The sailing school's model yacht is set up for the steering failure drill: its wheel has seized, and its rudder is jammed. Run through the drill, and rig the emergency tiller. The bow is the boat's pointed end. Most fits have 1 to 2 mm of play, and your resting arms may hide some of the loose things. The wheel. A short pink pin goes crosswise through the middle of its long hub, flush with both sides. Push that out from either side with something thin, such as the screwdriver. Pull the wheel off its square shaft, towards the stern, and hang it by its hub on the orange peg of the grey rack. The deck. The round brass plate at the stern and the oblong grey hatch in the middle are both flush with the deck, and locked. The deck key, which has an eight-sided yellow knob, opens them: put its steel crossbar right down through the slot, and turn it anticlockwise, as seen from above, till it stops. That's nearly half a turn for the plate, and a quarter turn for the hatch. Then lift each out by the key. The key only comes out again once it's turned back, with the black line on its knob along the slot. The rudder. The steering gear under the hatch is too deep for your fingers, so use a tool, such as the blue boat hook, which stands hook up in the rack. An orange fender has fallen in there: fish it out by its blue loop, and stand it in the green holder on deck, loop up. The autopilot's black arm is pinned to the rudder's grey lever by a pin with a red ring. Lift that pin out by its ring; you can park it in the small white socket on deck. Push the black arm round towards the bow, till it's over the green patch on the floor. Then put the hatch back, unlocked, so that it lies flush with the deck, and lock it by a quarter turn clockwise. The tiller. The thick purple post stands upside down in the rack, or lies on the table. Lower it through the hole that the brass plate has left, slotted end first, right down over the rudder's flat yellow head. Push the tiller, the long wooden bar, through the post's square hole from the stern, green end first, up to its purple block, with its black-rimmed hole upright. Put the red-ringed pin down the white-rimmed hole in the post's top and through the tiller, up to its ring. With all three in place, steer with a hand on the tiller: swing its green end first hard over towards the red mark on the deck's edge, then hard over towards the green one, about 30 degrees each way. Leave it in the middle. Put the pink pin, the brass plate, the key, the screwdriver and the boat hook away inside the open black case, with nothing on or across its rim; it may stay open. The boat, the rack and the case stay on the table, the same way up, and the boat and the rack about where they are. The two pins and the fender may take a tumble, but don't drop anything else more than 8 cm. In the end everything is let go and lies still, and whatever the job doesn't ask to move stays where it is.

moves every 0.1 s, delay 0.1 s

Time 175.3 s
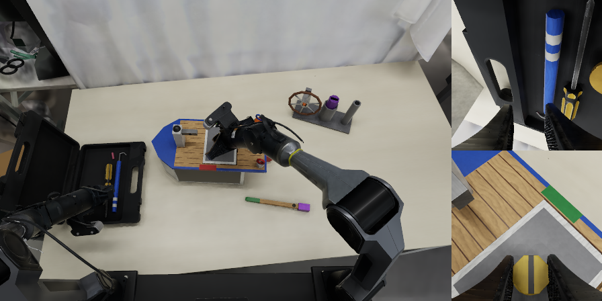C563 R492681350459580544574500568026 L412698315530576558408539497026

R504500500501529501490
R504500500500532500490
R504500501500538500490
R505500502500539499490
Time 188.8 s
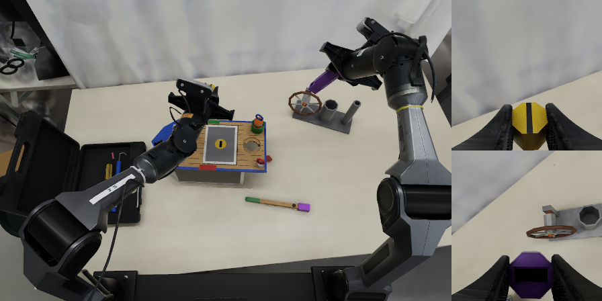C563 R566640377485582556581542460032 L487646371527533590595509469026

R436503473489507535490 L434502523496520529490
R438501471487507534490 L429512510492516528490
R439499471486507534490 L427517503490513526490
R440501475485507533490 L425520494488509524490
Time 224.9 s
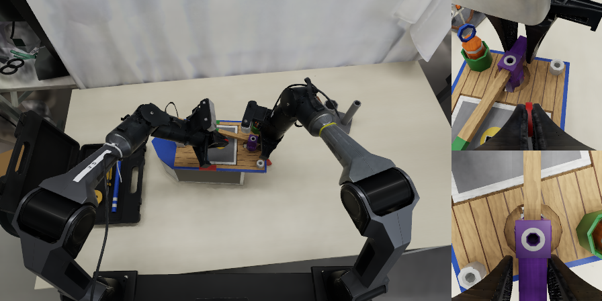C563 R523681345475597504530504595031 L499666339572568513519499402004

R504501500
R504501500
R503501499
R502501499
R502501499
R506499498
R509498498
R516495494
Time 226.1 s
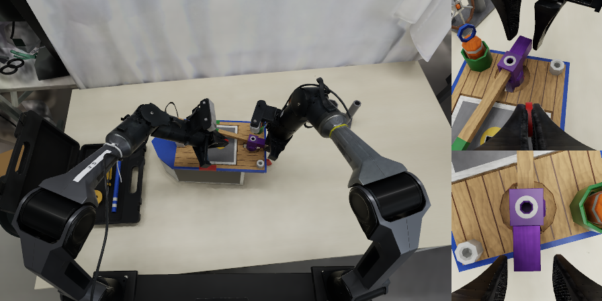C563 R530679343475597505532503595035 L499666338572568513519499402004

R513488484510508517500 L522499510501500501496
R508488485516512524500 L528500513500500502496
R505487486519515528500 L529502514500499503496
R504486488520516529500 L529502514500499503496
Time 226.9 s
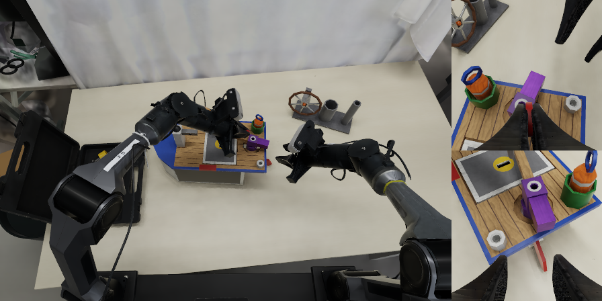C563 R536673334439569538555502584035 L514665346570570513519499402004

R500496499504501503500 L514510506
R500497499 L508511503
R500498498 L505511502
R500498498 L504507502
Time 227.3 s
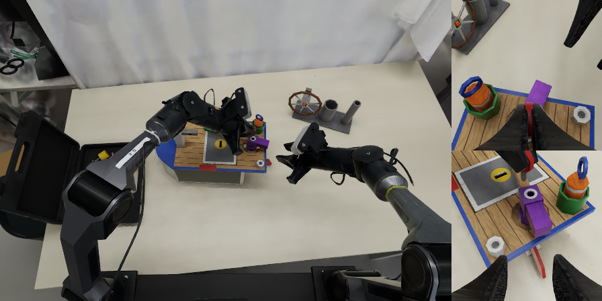C563 R536672334437565542556501583035 L518668347569571512519498402004

R500498498 L504505502
R500498498 L504505502
R500499499 L504505502
L503505502
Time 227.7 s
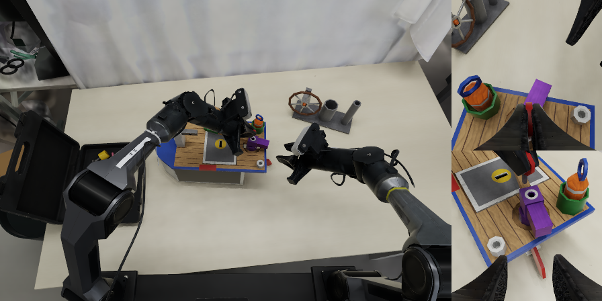C563 R536672333437565543556501583035 L518668347569572512519498402004

L503503502
L502501502
hold
hold
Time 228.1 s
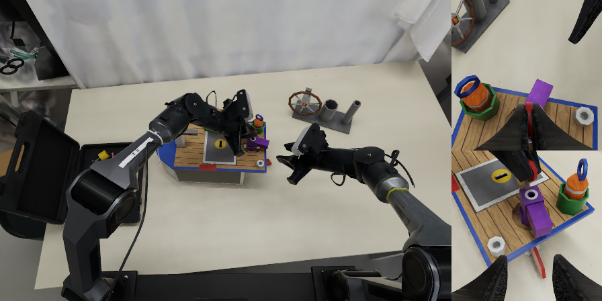C563 R536672333437564543556501583035 L518670347569572512519498402004

L500498501
L500498501
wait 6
L500501501500500499496
L500502501500500498496
L501503502501500497496
L501504502500499497496
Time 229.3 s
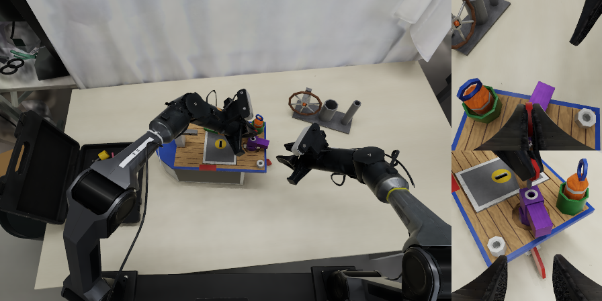C563 R536672333437564543556501583035 L519669348569571513518500402004

L500506501
L499506500
L498506499
L498506499
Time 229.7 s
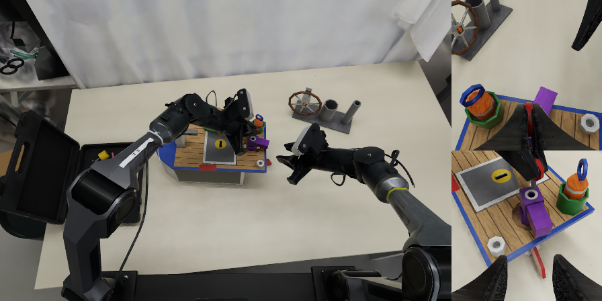C563 R536672333437564543556501583035 L520669348571569514518501402004

L498506499
L498505499
L499503500
L499503501
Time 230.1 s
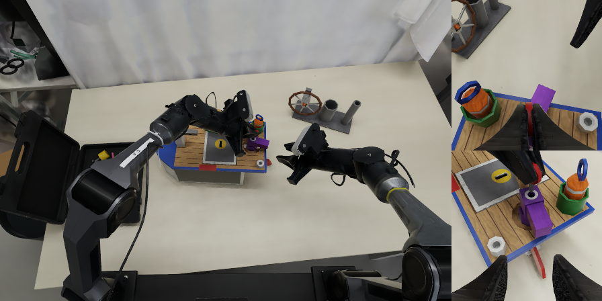C563 R536672333437564543556501583035 L519670348571569513519499402004

L499502501
L500504501
L500506500
L500507500
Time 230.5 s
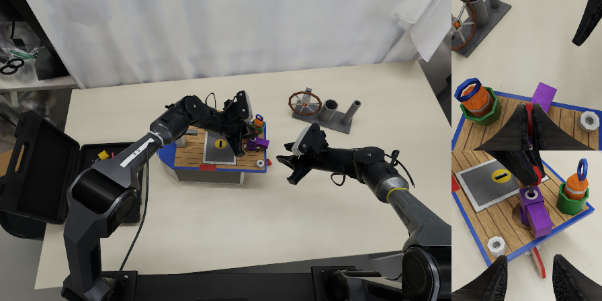C563 R536672333437564543556501583035 L519671348571569513519499402004

L500508500
L500507500
L500507500
L500506500
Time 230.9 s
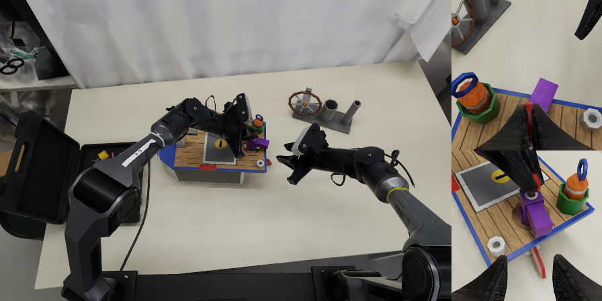C563 R536672333437564543556501583035 L519674348571569513519499402004

L500505500
L500503500
hold
hold
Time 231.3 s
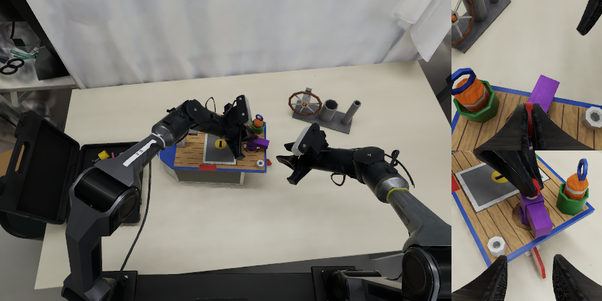C563 R536672333437564543556501583035 L519675348571569513519499402004

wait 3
L500501500500500499518
L500501500500500499518
L500500500500500500512
hold
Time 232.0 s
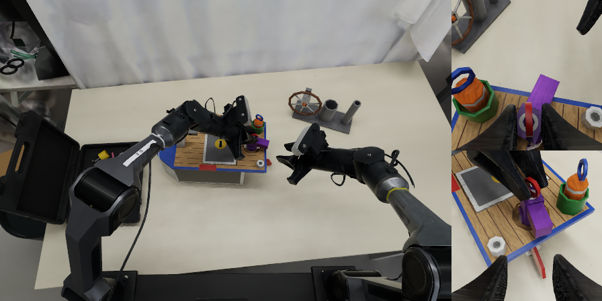C563 R536672333437564543556501583035 L519675348571569513519499402020

hold
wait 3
L497496499
L494492499
L484485497
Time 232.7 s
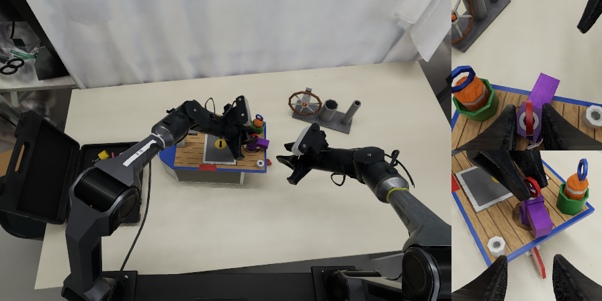C563 R536672333437564543556501583035 L519676348571569513519499402021

L476477495
R496495501499499498500 L466475489501497499500
R492490502499498496500 L461477484501495498500
R483478506498495491500 L452482477501491497500
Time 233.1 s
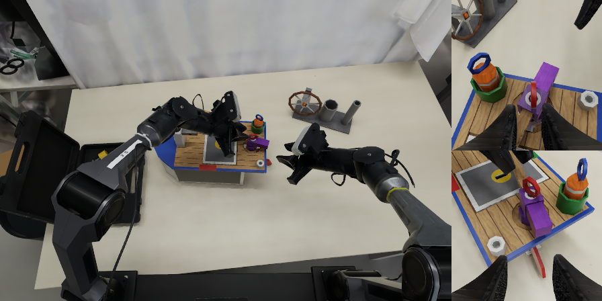C563 R536671333437565542556501583035 L511670347571569516522500403021

R476468510498493486500 L447484473501488495500
R470467514498492484500 L441484472502485494500
R467472515497492484500 L438484471503484494500
R463485519496493485500 L437483471504483494500
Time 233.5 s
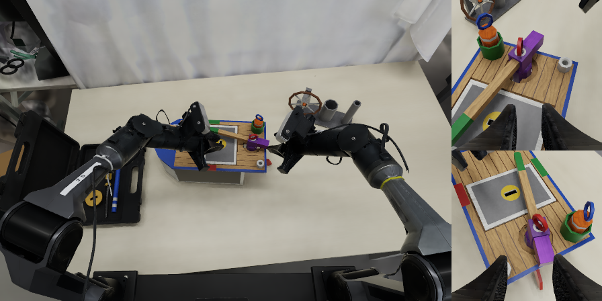C563 R527661336442573537548494587035 L492665336570566525535498407021

R460496522495494485500 L436484470503483494500
R457505525496494486500 L438485471503484494500
R455509527497495487500 L441486472503485494500
R457513527498495488500 L454488474502489495500
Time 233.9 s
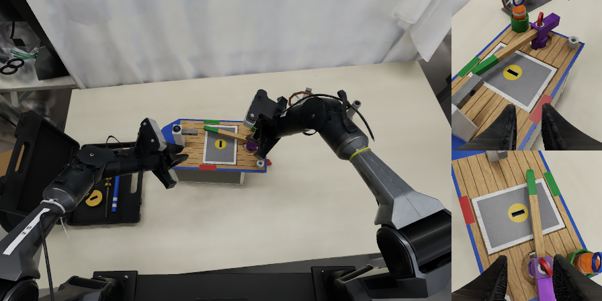C563 R513659342451583528538492592035 L470659327566561543555500416021

R459515526499496489500 L466490477501492496500
R465518523499496490500 L482494485501496497500
R470521521500497492500 L492497490
R477525517500498494500 L499500493
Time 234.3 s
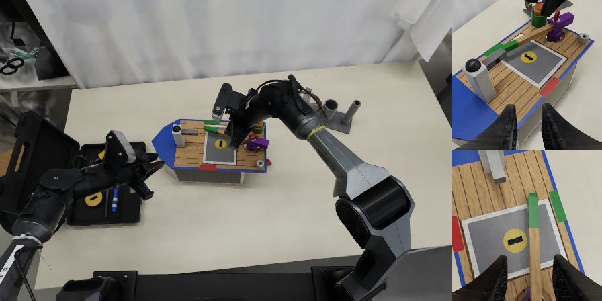C563 R499664349460589523531490594035 L458656321563558552564499423021

R481528515501499495500 L501500494
R485525512501499496500 L502500495
R487520511502499498500 L502500495
R490510510503500499500 L502499495
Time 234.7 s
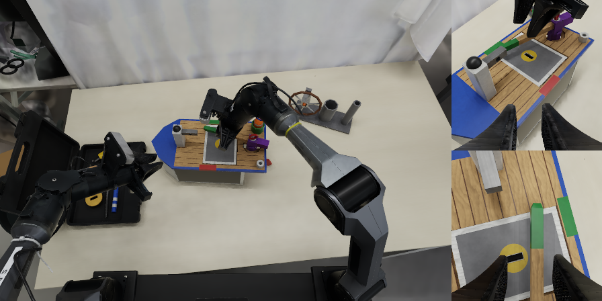C563 R494673352464591519529491595035 L458656321563558552564499423021

R493503509504500500500 L503499495
R495499508504500500500 L502499496
R495498507504501500500 L501500498
R496498507504500500500
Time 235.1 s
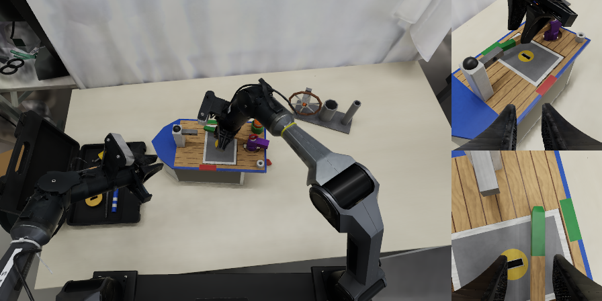C563 R493675352465592519528491596035 L458656320564557551563499422021

R496498506503500500500
R496499505
R498500503
R499501502
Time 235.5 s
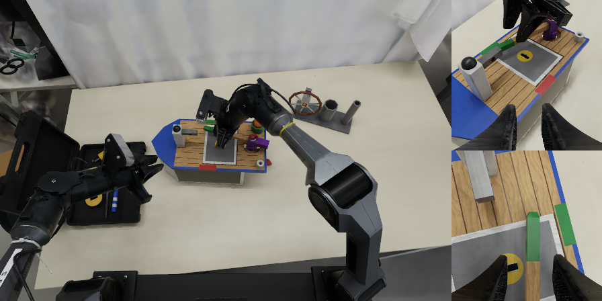C563 R492675353465591521528489595035 L458656319564557551563499422021

hold
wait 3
R499502500
R498505501
R496512504
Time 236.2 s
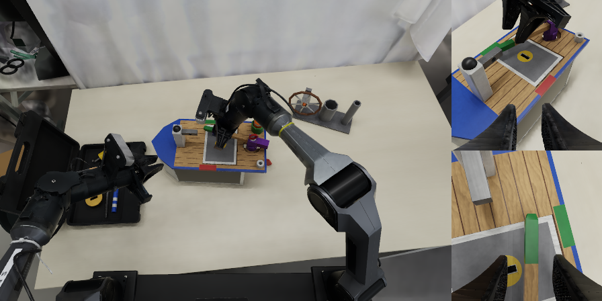C563 R492675354465591521528489595035 L458656319564557551563499422021

R493517505
R493518506
R493516505500501500500
R496509504
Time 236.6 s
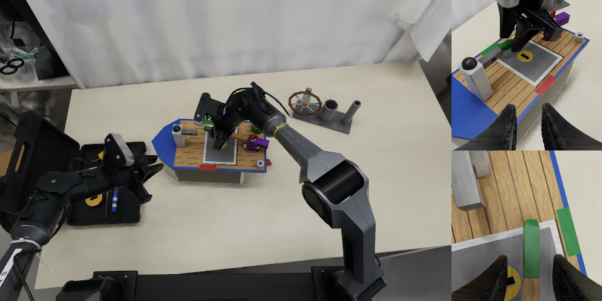C563 R490681355465591521529489595035 L458656319564557551563499422021

R497504502
R499501501
hold
R500500501500500501477
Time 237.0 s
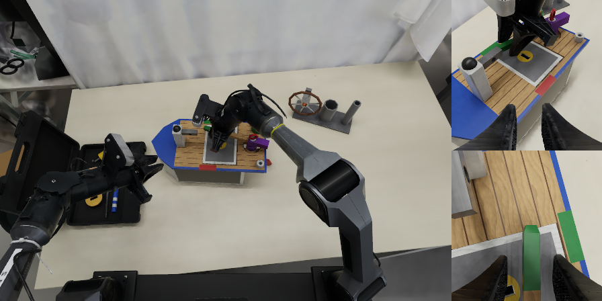C563 R489682356465591522529489595035 L458656319564557551563499422021

R500500500500500500477
R500500500500500500488
hold
hold
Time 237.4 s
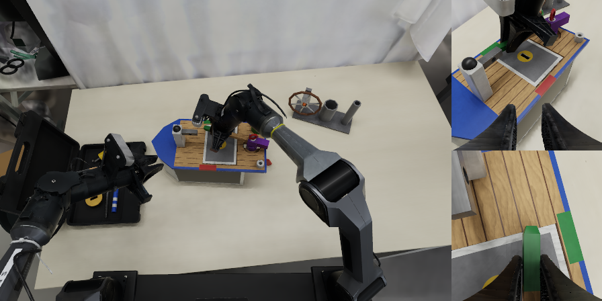C563 R489682356465591522529489595013 L458656319564557551563499422021

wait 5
R499500497502496499500
R498500493503493498500
R496501483506484495500
R495499475509476493500
R496498469512471492500
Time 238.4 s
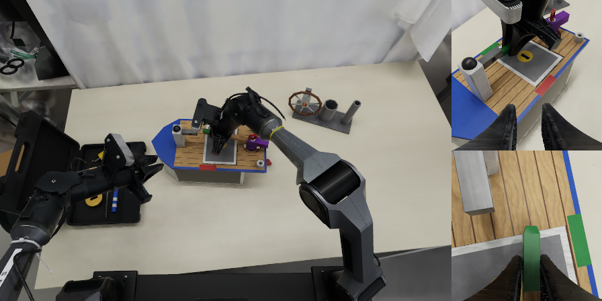C563 R488683353465591522520485597013 L458656319564557551563499422021

R499498466512469491500
R503499465512468491500
R506499464512468490500
R509499466512469491500
